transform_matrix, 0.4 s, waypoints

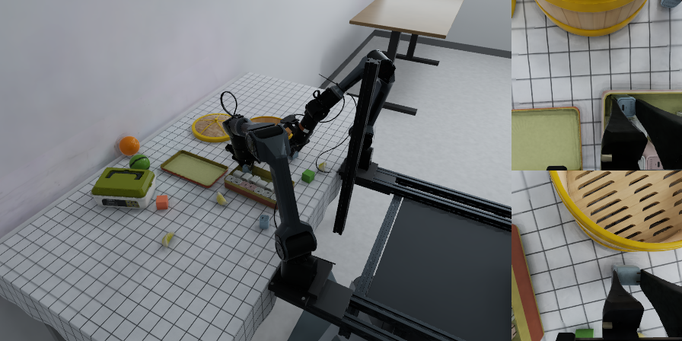R 225 -213 33, 31 -7 -95, -24 -97 -1, 34. L 331 -29 46, -2 -33 -94, -100 7 -1, 29. Camera -213 932 875, 37 -70 -61, -88 -47 1
right matrix: 0.918 -0.241 0.315 0.225 -0.230 -0.971 -0.070 -0.213 0.322 -0.008 -0.947 0.033; gripper: 0.034
left matrix: -0.072 -0.997 -0.017 0.331 -0.940 0.074 -0.334 -0.029 0.335 -0.008 -0.942 0.046; gripper: 0.029

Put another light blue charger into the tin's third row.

right matrix: 0.924 -0.229 0.306 0.224 -0.219 -0.973 -0.070 -0.213 0.313 -0.002 -0.950 0.094; gripper: 0.022
left matrix: -0.072 -0.997 -0.017 0.331 -0.939 0.074 -0.335 -0.029 0.336 -0.009 -0.942 0.056; gripper: 0.044
